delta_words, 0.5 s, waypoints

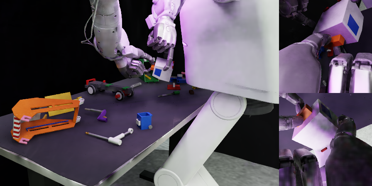R 89 146 1026, -19 93 33, 16 -30 94, 89, tips -52 -44 202, -52 -148 200, -18 -75 99, 1 -78 91, 19 -87 80. L 52 167 1038, 96 16 21, -22 93 29, 12, tips -39 85 193, -39 105 194, -17 75 101, 3 76 93, 21 82 84. Camera 338, 0 26 97, 100 0 0

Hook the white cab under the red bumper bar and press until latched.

R left 3 down 14 away 5 tipaway 0 open 2t500499500i500500500 L right 0 tipaway 0 close 12t500500500
